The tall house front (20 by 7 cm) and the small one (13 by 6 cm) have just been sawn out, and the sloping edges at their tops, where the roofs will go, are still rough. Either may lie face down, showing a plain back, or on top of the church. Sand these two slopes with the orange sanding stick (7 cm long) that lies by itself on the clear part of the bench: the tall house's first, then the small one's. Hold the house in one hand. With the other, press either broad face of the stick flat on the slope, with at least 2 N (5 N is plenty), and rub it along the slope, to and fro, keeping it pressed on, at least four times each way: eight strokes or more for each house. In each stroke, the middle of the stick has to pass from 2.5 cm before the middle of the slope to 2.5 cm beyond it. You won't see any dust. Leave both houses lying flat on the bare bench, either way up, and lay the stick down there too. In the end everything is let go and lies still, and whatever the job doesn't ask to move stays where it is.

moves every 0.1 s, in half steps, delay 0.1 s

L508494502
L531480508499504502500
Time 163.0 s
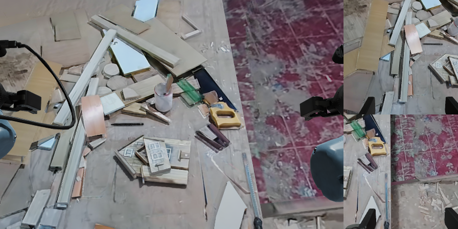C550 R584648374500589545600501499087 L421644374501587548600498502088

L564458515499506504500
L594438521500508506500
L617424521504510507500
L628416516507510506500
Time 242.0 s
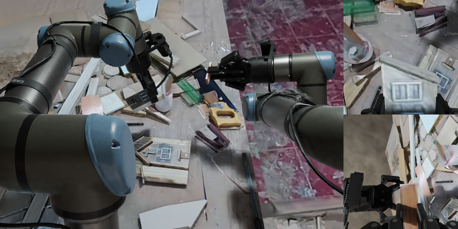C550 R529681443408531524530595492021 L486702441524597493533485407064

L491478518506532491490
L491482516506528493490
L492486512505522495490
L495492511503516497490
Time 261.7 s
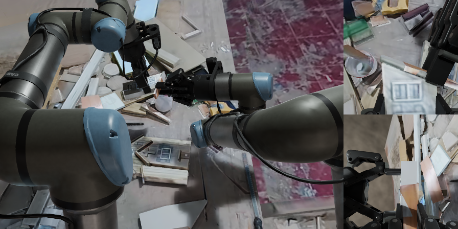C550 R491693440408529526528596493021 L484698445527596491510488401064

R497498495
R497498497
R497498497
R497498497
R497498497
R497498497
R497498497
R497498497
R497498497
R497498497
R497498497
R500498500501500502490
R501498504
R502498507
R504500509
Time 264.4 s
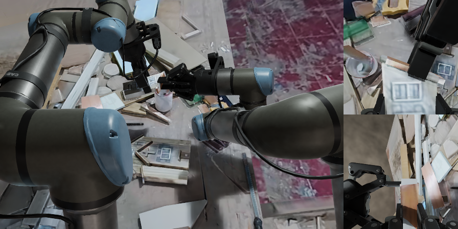C550 R493693445408528526527596493021 L484698445527596491509488401063

R503500511
R503500511
R503500511
R503500511
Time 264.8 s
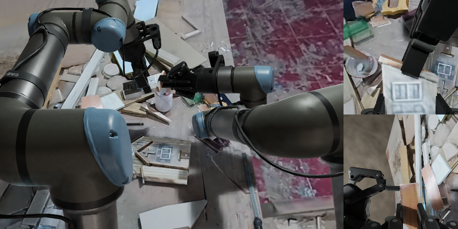C550 R493693447408528526527596493021 L484698445527596491510488401063

R502498509
R502498509
R503498511
R503500511
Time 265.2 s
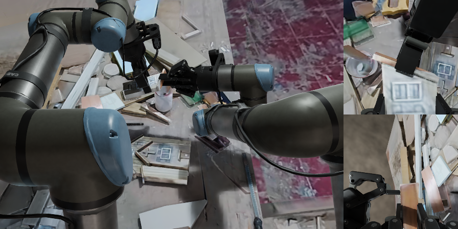C550 R494693449408528526527596493021 L484698445527596492510489401063

R503500511
R504500509
R503500511
R504500509
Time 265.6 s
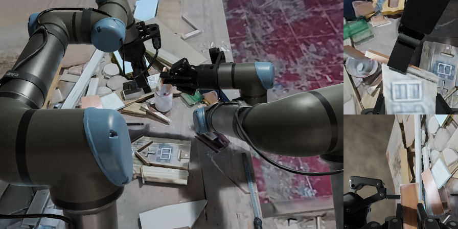C550 R494693451408528526527596493021 L484698445527596491510488401063

R503500511
R504500509
R503498511
R504498509
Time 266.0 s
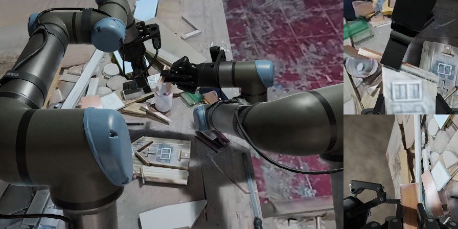C550 R495694453408528526527596493021 L484698445527596491510488401063

R499498502
R498500493
R495498486
R494496484
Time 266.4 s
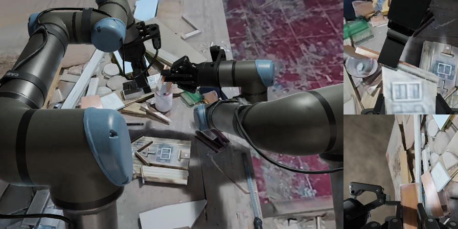C550 R495694453408528526527596493021 L484698445527596491510488401063

R495494482
R495496482
R495496482
R494496484
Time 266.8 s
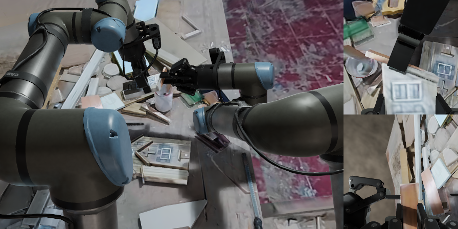C550 R494694450408528526527596493021 L484698445527596491510488401063

R494496484
R494496484
R495496482
R495496482
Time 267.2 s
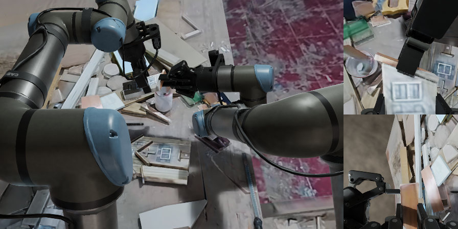C550 R493694448408528526527596493021 L484698445527596491510488401063

R495496482
R494496484
R495496488
R495498488
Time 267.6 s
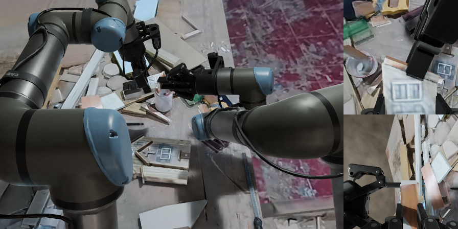C550 R492694445408528526527596493021 L484698445527596491510488401063

R495498488
R493498486
R495496486
R495496486
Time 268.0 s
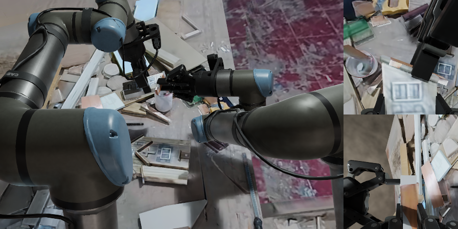C550 R492694444408528526527596493021 L484698445527596491510488401063

R495496488
R494496490
R496496491
R496496491
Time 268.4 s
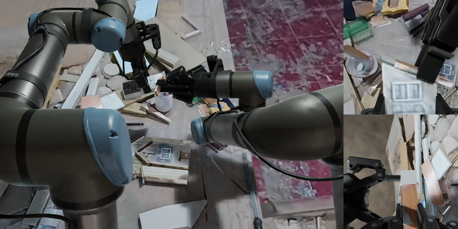C550 R492694442408528526527596493021 L484698445527596491510489401063

R496496491
R496496491
R496498491
R496498491
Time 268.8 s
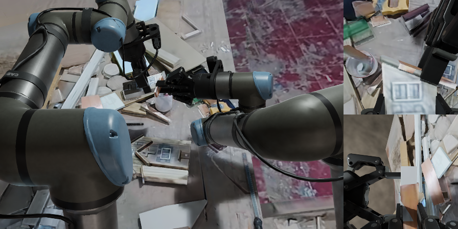C550 R491694441408528526527596493021 L484698445527596492510489401063

R496498491
R496496491
R496496493
R496496493
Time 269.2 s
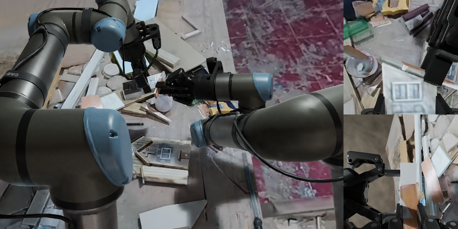C550 R491694440408528526527596493021 L484698445527596492510489401063

R496496493
R496496491
R496496493
R497496495
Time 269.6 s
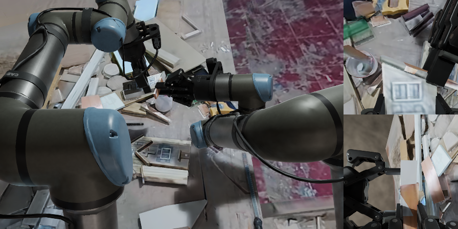C550 R491694439408528526527596493021 L484698445527596492510489401063

R497498497
R497498497
R497496497
R497498497
R497498497
R497498497
R497498497
R497498497
R497498497
R497498497
R497498497
R500498500499500502490
R501498504
R502498507
R503500511
R503500511
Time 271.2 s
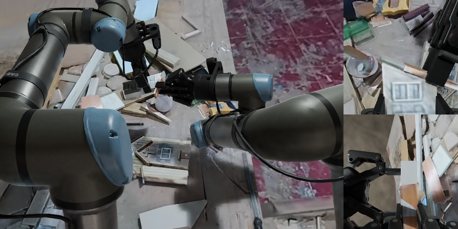C550 R491693440407527526526596493021 L484698445527596492510489401063

R503500511
R504500509
R504500509
R503500511
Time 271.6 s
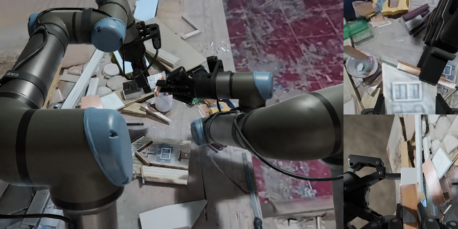C550 R492693442407527526526596493021 L484698445527596492510489401063

R503500511
R503500511
R503500511
R501500511
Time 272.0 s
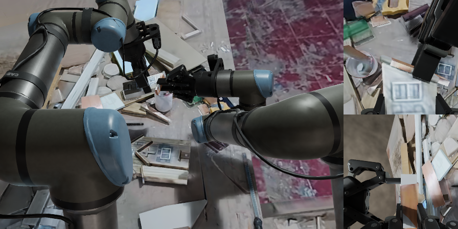C550 R492693444407527526526596493021 L484698445527596492510489401063

R501500511
R504500509
R503500511
R503500511
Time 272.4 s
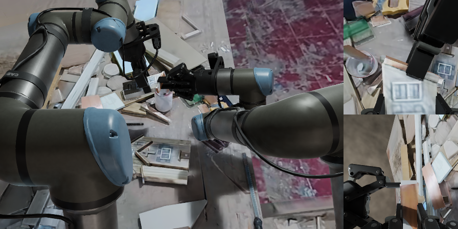C550 R493694446407527526526596493021 L484698445527596492510489401063

R503498511
R504500509
R504500509
R503500511
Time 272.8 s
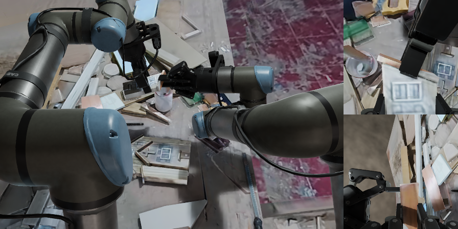C550 R493694448407527526526596493021 L484698445527596491510488401063

R503498511
R503500511
R501500511
R503500511
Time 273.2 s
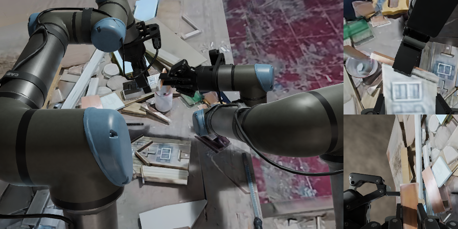C550 R494694450407527526526596493021 L484698445527596492510489401063

R503498511
R504500509
R502500509
R502500509
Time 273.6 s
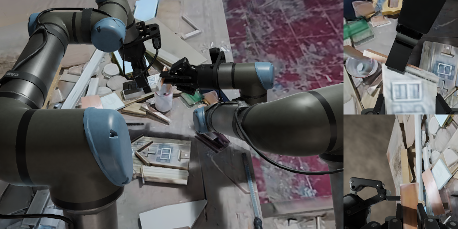C550 R494694452407527526526596493021 L484698445527596492510489401063

R503500511
R503500511
R503500511
R499498502
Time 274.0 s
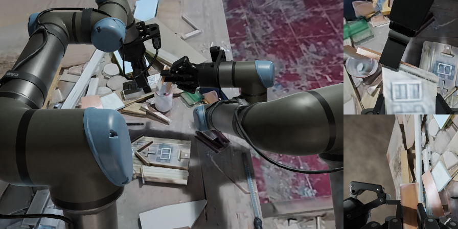C550 R495694453407527526526596493021 L484698445527596492510489401063

R496498493
R493498486
R494496484
R494496484
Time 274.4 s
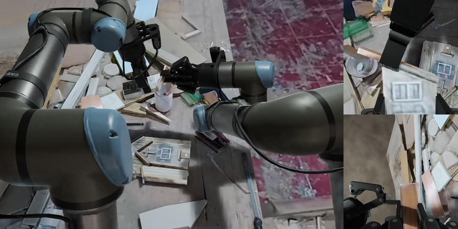C550 R494694452408527527526596493021 L484698445527596491510488401063

R493496481
R493496481
R493496481
R495496482
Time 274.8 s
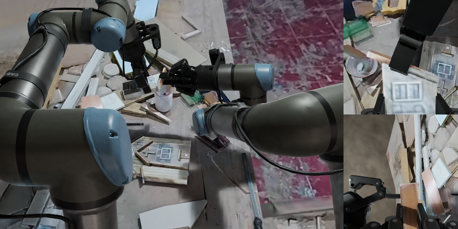C550 R493694450408527527526596493021 L484698445527596491510488401063

R495498482
R495498482
R494496484
R492496483
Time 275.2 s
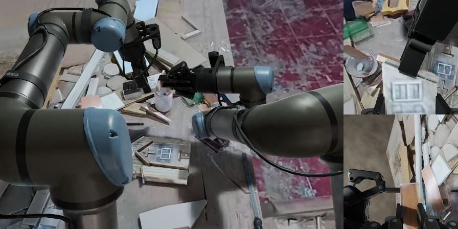C550 R493694447408527526526596493021 L484698445527596491510488401063

R492496483
R495496488
R495496488
R495496486
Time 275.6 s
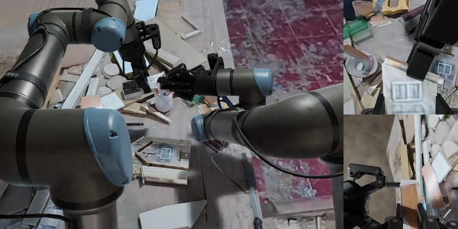C550 R492694445408527527526596493021 L484698445527596491510488401063

R494496484
R493498486
R495498488
R495498488
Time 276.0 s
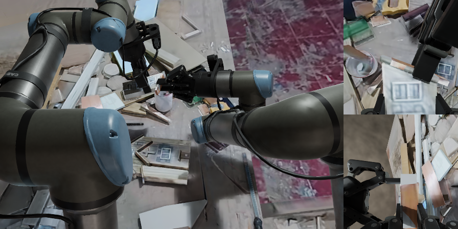C550 R492694443408527527526596493021 L484698445527596491510488401063

R495496488
R494496490
R494496490
R496496491
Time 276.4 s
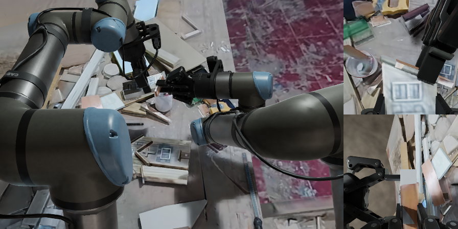C550 R491694442408527527526596493021 L484698445527596491510488401063

R494496490
R496498491
R494498490
R494498490
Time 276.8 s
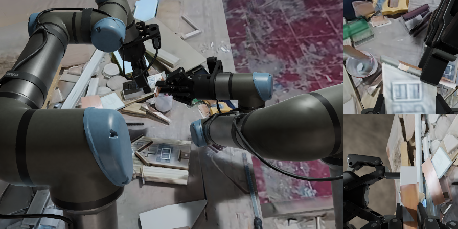C550 R491694441408527527526596493021 L484698445527596491510488401063

R494496490
R496496491
R494496490
R494496490
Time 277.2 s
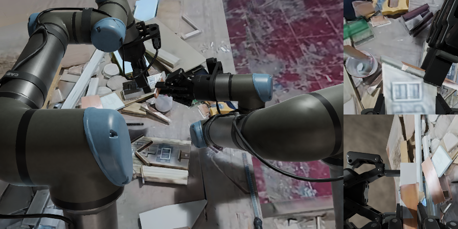C550 R491694440408527527526596493021 L484698445527596491510488401063

R496496493
R496498493
R497498495
R497498495
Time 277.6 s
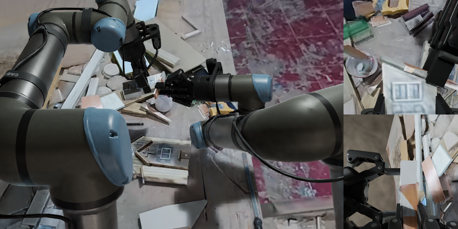C550 R491694439408527527526596493021 L484698445527596492510489401063

R497498497
R497498497
R497498497
R497498497
R497496497
R497498497
R497498497
R497498497
R497498497
R497496497
R500498500501498502490
R501498504
R502498507
R504500509
R503500511
R503500511
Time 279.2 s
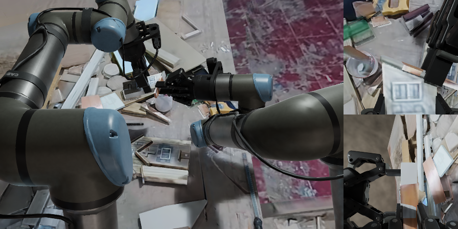C550 R491694441407526526525596494021 L484698445527596492510489401063

R503500511
R504500509
R503500511
R503500511
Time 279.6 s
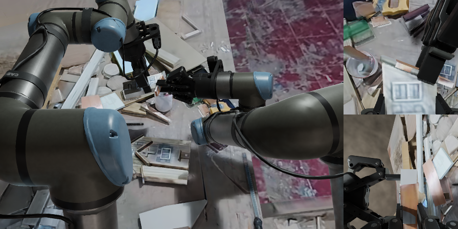C550 R492694443407526526525596493021 L484698445527596492509489401063

R503500511
R502500509
R501500511
R503500511
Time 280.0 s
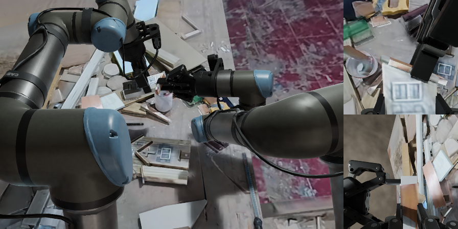C550 R492694445407526526525596493021 L484698445527596492510489401063

R503500511
R504500509
R503500511
R503500511
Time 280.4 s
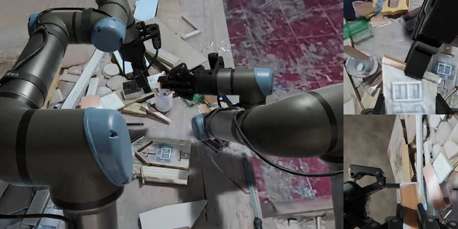C550 R493694446407526526525596493021 L484698445527596492510489401063

R503498511
R502498509
R503498511
R503500511
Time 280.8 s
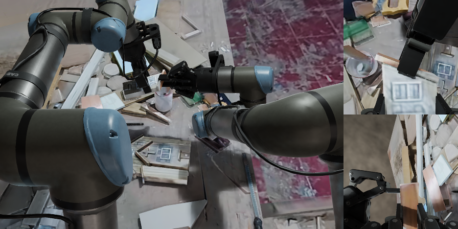C550 R493693448407526526525596493021 L484698445527596492510489401063

R503500511
R502500509
R504500509
R503500511
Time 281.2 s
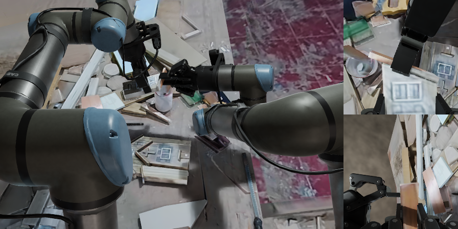C550 R494694450407526526525596493021 L484698445527596492510489401063

R503500511
R503500511
R504500509
R503500511
